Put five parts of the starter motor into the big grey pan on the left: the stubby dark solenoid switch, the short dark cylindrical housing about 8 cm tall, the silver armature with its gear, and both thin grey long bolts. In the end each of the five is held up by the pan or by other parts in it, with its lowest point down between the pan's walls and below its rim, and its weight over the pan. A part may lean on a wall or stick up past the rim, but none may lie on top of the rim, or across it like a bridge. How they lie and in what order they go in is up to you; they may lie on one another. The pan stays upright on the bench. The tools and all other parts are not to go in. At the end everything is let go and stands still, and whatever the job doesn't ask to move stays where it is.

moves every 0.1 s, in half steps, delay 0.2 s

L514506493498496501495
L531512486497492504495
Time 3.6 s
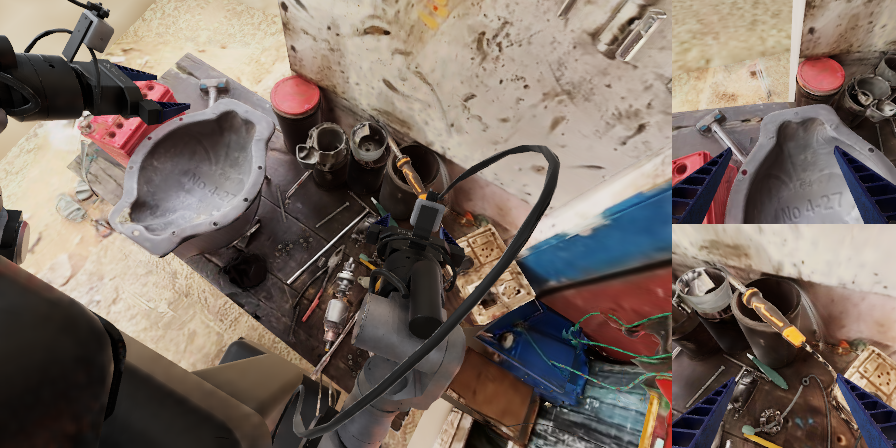C570 R535648305524558578596500471104e497643205 L417620362555560559574498433104e348620287

L558522472498488505487
L575528463497482506489
L598536449494478505480
L608540444495476507485e589492567
L616544437493478508478e609486567
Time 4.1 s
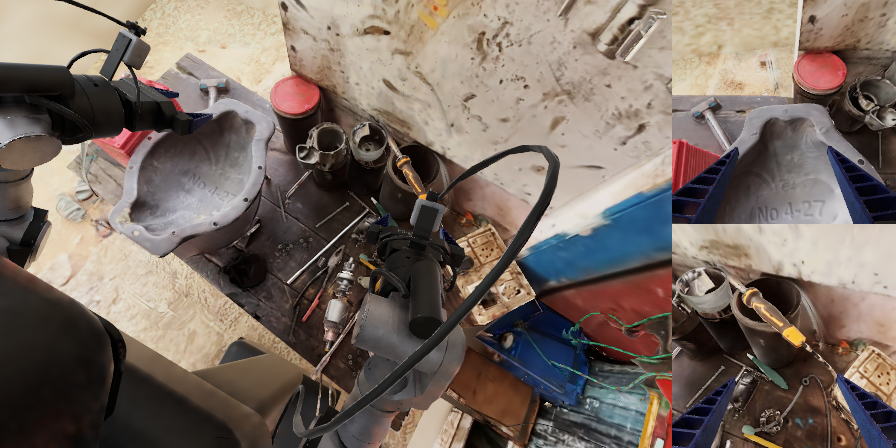C570 R535648305524558578596500471104e497643205 L428626357542564564584499446087e357620293

L612546442491476509484
L610552443490474507477
L598558449495468512484e637338594
L587576450496464513477e663384548
L579588452498460513483e670440502
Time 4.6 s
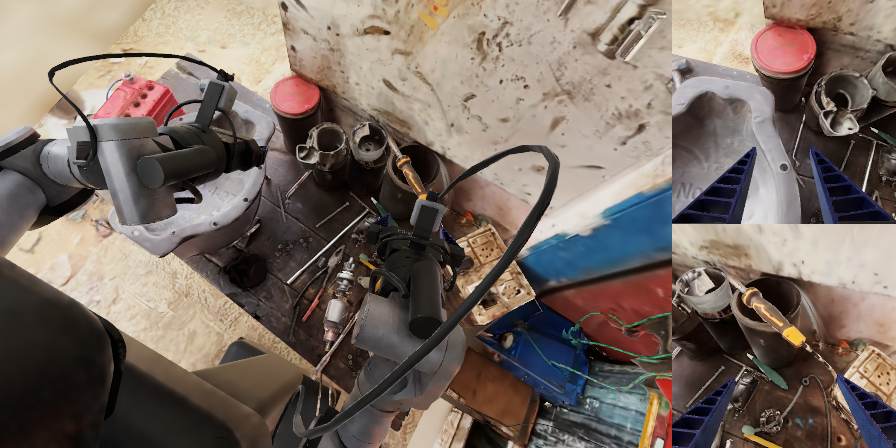C570 R535648305524558578596500471104e497643205 L456638342524572565595497468052e382608311

L549598459502464508484
L522608464503464505491
L491616462508466507495e572544451
L471614466516468505500
L461590473521478505500
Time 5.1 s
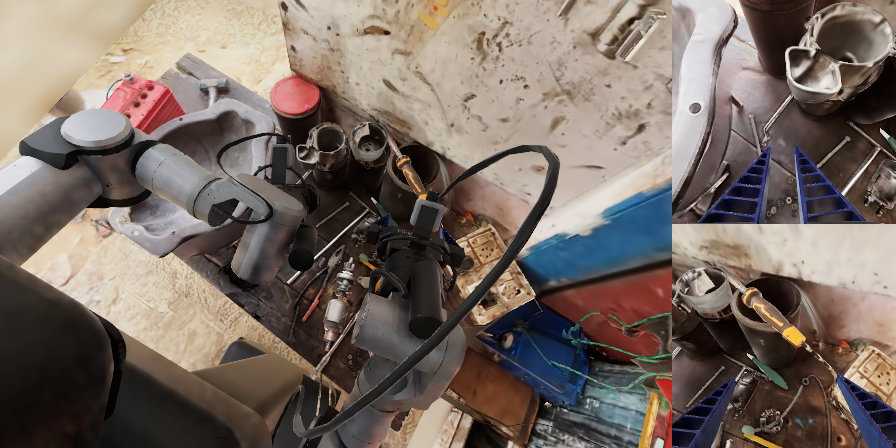C570 R535648305524558578596500471104e497643205 L470664329497573568600502503025e415601309

L454574477520484503500e529526465
L464546487515492503500
L477528494511496503500
L487514498
L495506498e506494499
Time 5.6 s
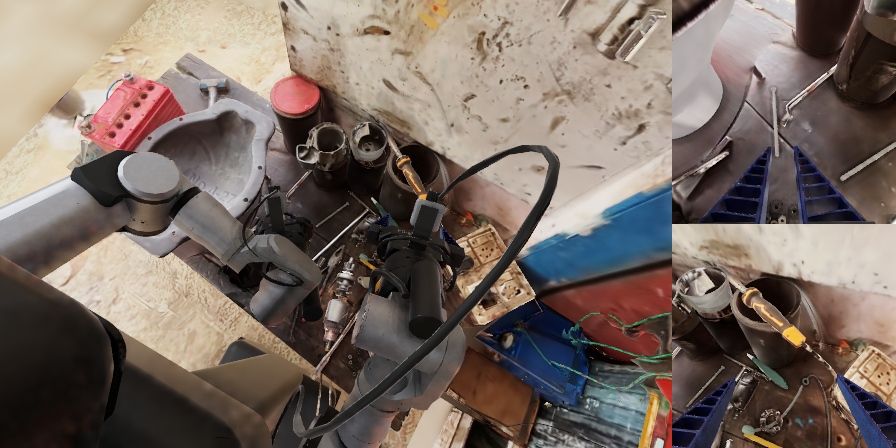C570 R535648305524558578596500471104e497643205 L462683323483562577598502519025e424609300

Le506490503
L503498501
L500498500
hold
L497512504
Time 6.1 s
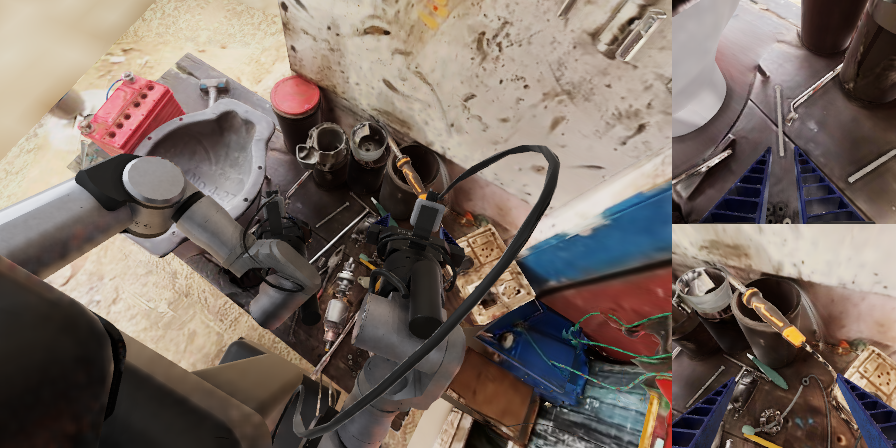C570 R535648305524558578596500471104e497643205 L460684322482561577598503520025e425610299

L494526505500502500500
L489540513
L489548522
L490538521
L491526514
L497516506
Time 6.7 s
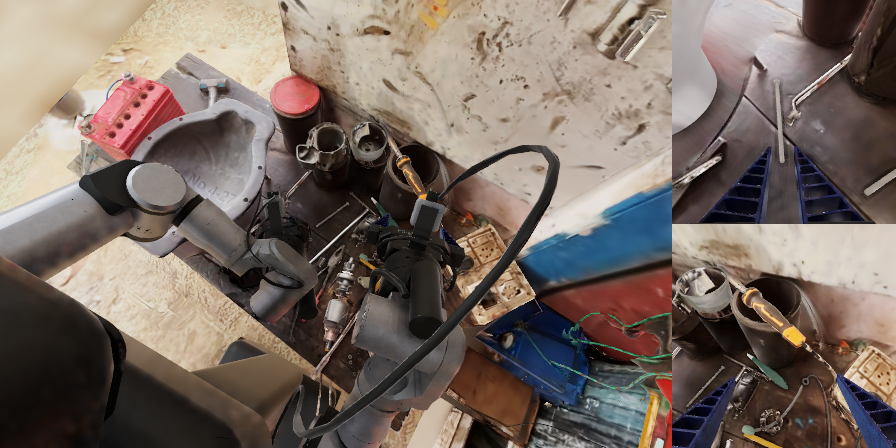C570 R535648305524558578596500471104e497643205 L459693326483561577598502520025e424612298

L498512501
L499508498
L497504499
hold
hold
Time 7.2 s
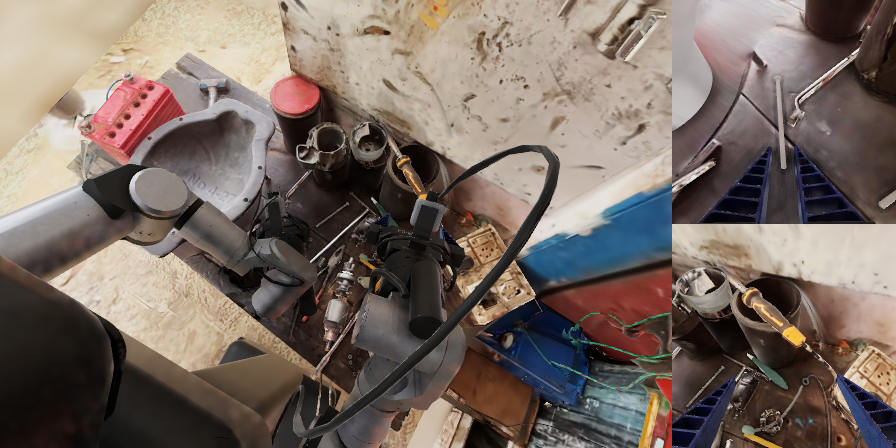C570 R535648305524558578596500471104e497643205 L458695327483561577598502520025e423614297

L500502500500502500476
L500502500500502500476
L500502500500500500489
L499502498500500500495
L499500498500500500495
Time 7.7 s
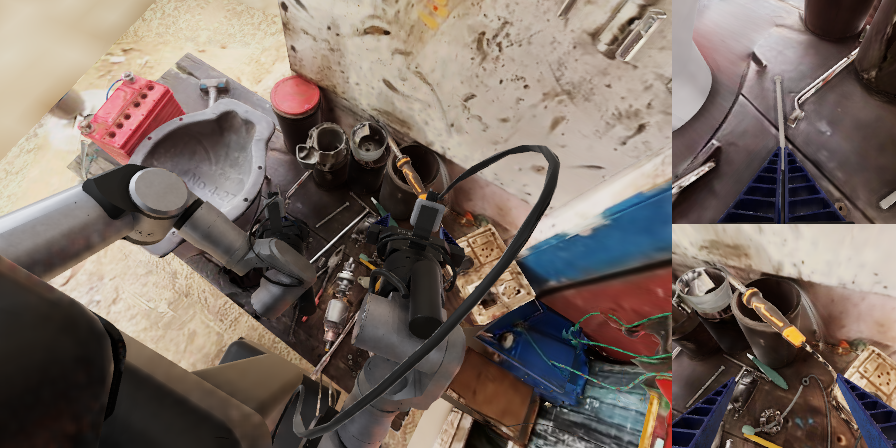C570 R535648305524558578596500471104e497643205 L458696327483561578598502519005e423614297

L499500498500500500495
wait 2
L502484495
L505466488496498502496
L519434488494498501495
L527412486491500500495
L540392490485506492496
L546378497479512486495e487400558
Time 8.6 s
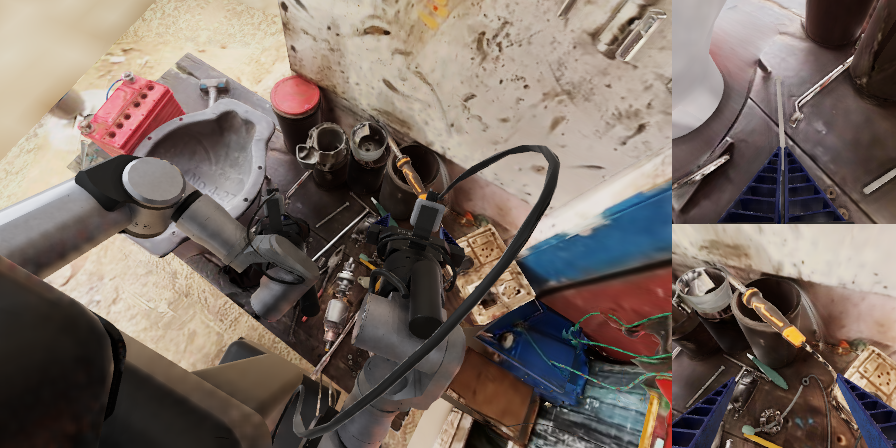C570 R535648305524558578596500471104e497643205 L460684324481564574598505520005e422606302

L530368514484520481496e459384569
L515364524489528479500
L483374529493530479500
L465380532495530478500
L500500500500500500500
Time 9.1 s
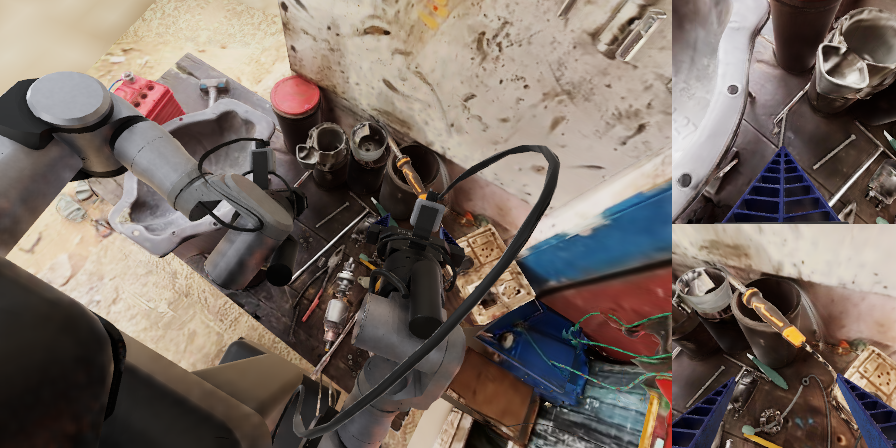C570 R535648305524558578596500471104e497643205 L463652328505575566600492502000e412585315

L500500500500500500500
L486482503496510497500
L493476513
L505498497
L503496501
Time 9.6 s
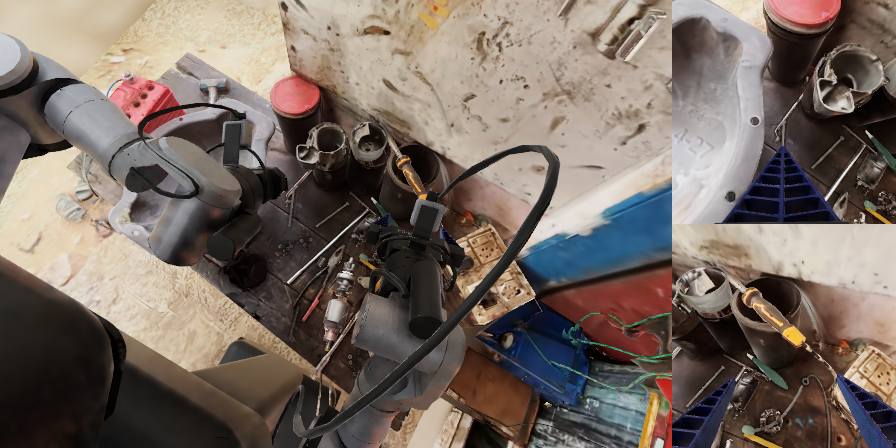C570 R535648305524558578596500471104e497643205 L460647330511576564599489497000e401578319

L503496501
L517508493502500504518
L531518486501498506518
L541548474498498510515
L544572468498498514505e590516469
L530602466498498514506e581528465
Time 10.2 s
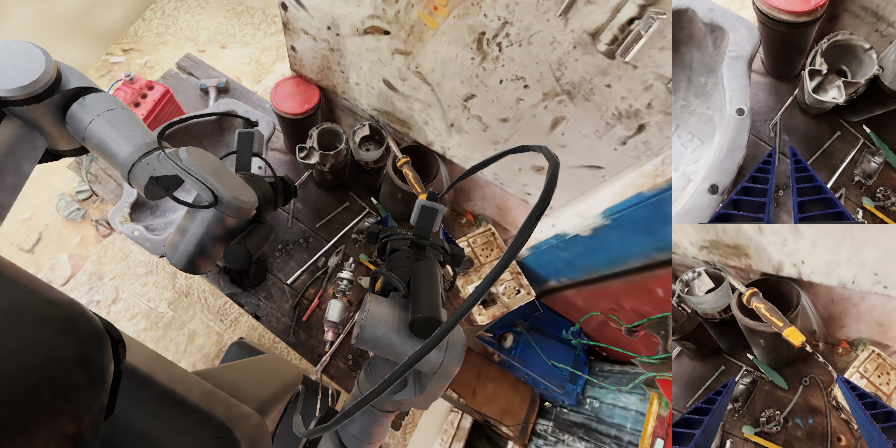C570 R535648305524558578596500471104e497643205 L465651327508576564600492497017e407581318

L517616476498500514500
L492612484495504512500
L476594497494506505500
L474566502494506501500
L479544504496504500500
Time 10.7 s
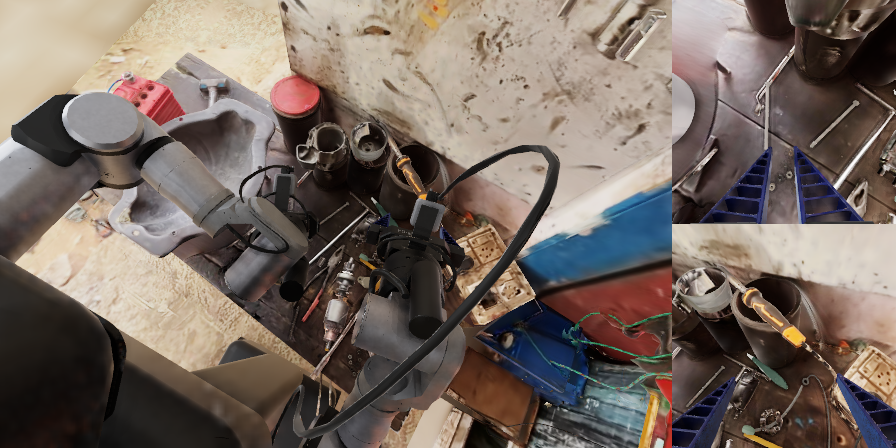C570 R535648305524558578596500471104e497643205 L470677320502579561600502494023e421591310

L490520503
L496506502
hold
hold
hold
